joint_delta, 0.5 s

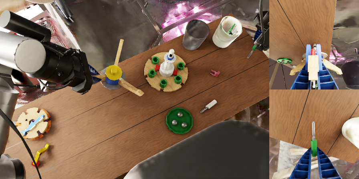R joints -77 -98 95 -71 66 -65 -38, 332 -566 190, 2 0 -100, 91 41 1, 12. L joints -70 32 -33 -75 83 91 -39, 436 -13 246, -4 -50 -86, 99 -13 3, 10. Camera 131 19 878, 32 -16 -93, -45 -89 0

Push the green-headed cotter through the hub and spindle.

R412293427114533431626488 L470565496558755683813490
